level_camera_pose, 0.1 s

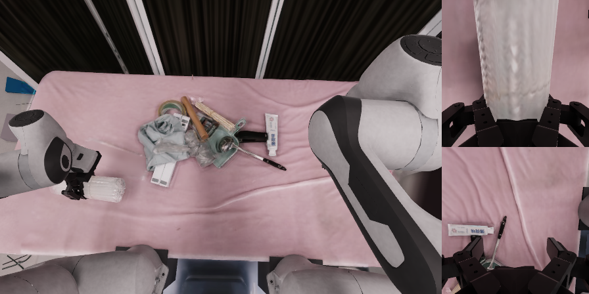R 269 558 221, 1 100 -2, -8 -2 -100, 85. L -429 791 174, 0 96 -27, -12 -27 -96, 53. Camera 855, 1 93 38, 100 -1 0
R567639305501600498492498400085 L393698293500596473488473404053

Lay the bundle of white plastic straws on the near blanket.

L400697288500596472498472404014
